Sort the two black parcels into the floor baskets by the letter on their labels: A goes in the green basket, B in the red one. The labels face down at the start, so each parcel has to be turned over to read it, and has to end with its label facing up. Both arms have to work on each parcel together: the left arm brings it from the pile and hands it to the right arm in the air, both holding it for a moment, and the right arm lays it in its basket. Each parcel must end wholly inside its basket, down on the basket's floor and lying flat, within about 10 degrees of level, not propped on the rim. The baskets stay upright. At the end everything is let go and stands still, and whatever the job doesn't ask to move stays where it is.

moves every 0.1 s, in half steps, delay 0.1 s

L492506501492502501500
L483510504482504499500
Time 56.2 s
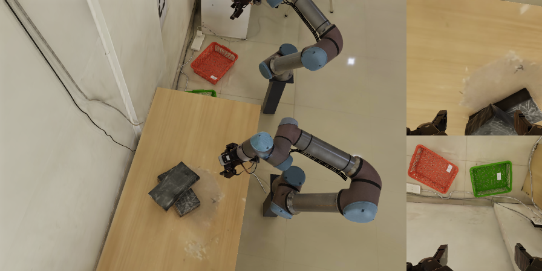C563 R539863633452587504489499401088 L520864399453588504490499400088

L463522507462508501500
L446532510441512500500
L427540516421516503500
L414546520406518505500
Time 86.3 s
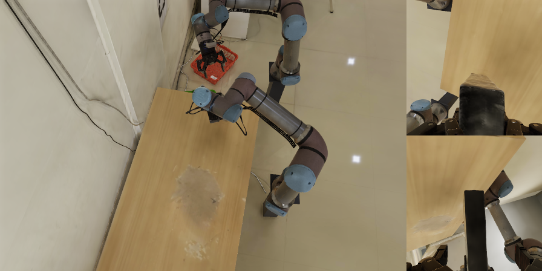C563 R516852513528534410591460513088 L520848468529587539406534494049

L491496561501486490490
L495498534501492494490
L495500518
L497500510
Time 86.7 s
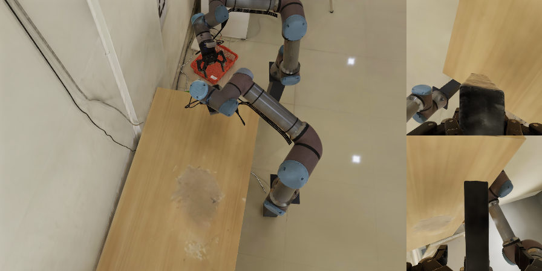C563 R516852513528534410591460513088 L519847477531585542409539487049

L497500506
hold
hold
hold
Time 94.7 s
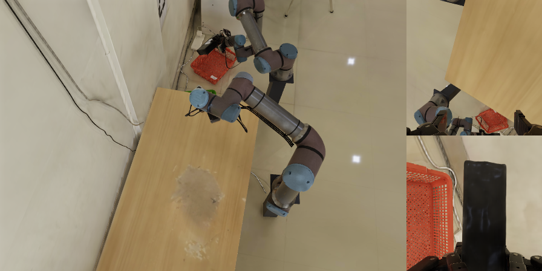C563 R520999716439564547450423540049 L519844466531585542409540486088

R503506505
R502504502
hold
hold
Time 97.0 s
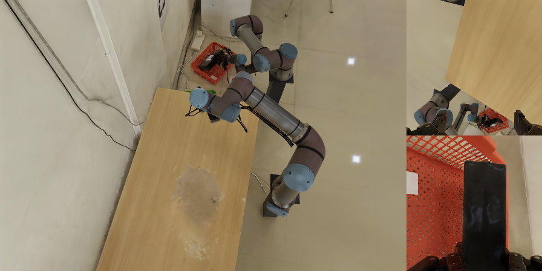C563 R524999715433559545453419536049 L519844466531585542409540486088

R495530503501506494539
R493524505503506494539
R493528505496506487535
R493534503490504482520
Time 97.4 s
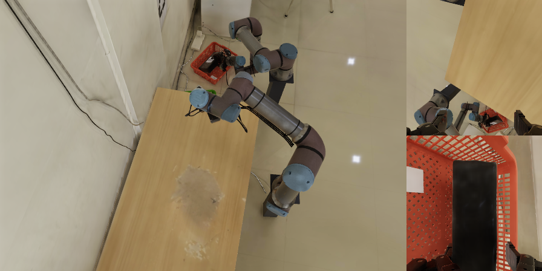C563 R523999716435560547452420536082 L519844466531585542409540486088

R503536496482502473506
R509532493476500468500
R516526486473500462500
R523518481469500459500
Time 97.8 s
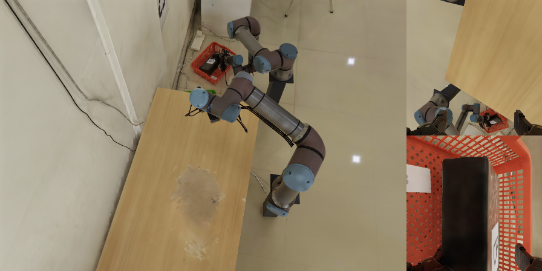C563 R524999715443570543444429543088 L519844466531585542409540486088

R523502481469500459500
R521486483471500462500
R516466486475498466500
R509450491478498471500
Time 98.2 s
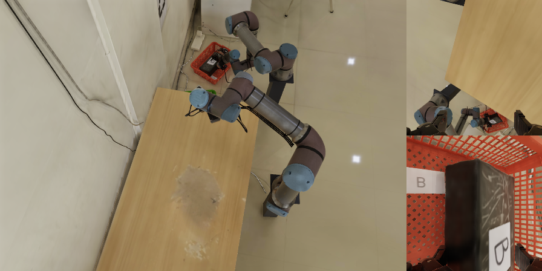C563 R526999713455582534435443550088 L519844466531585542409540486088

R505416495483498479500
R500388498490500486500
R496350501495500493500
R493320503
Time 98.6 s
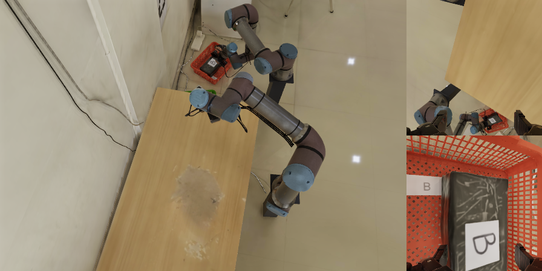C563 R527999713463589527429454554088 L519844466531585542409540486088

R491312505500500500500
R491310505
R493340503502500502500
R496368501
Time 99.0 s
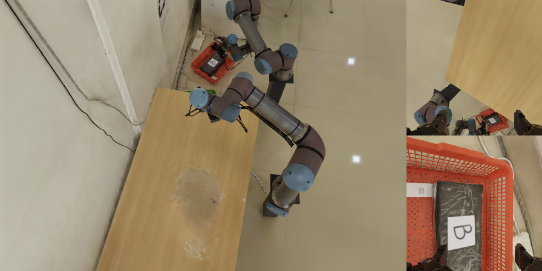C563 R526999713464589527429454554088 L519844466531585542409540486088

R496412499
R498446500
R498470500
R498484500
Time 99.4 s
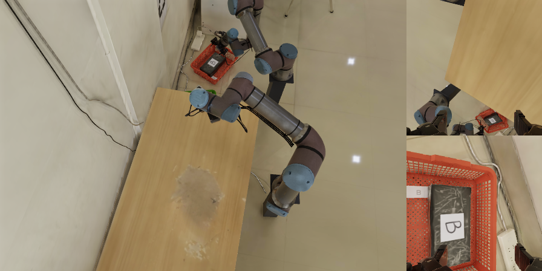C563 R526999714463589528429454554088 L519844466531585542409540486088

R498492500
R498496500
hold
hold
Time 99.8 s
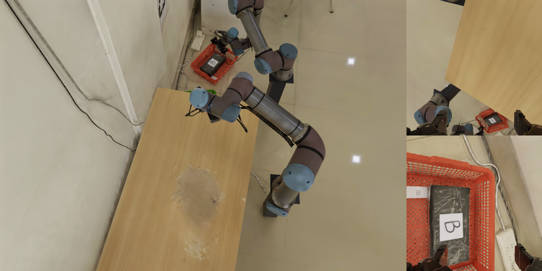C563 R526999714463589528429454554088 L519844466531585542409540486088

hold
hold
hold
hold
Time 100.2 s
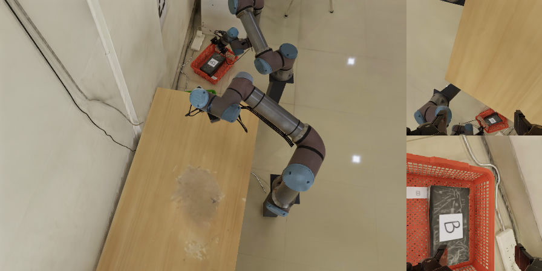C563 R525999714463589528429454554088 L519844466531585542409540486088

hold
hold
hold
hold
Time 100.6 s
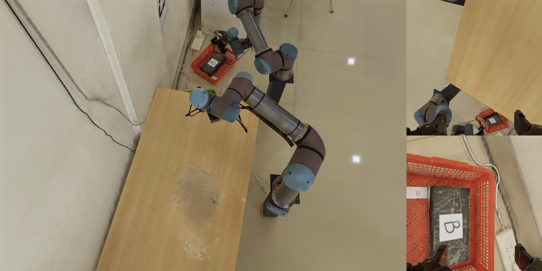C563 R525999714463589528429454554088 L519844466531585542409540486088

hold
hold
hold
hold
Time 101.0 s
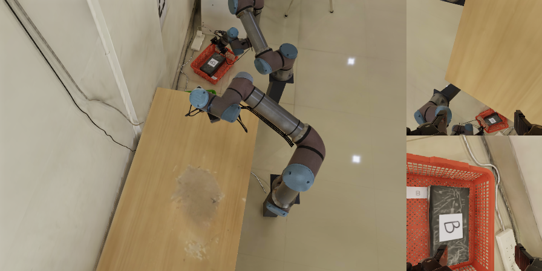C563 R525999714463589528429454554088 L519844466531585542409540486088

done
